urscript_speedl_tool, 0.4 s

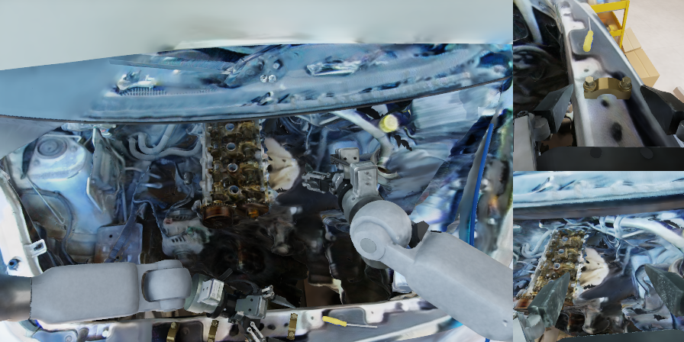R 144 844 507, -17 58 80, 98 1 21, 88. L 59 1016 186, 85 49 -16, -19 0 -98, 78. Camera 1960, -1 87 50, 100 1 0

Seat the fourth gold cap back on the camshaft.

speedl(in_tool([0.000, 0.000, 0.000, 0.00, 0.00, 0.00]), a=5) # right
rq_move(0) # right
speedl(in_tool([-0.001, -0.002, 0.005, -0.02, -0.02, 0.00]), a=5) # left
rq_move(152) # left
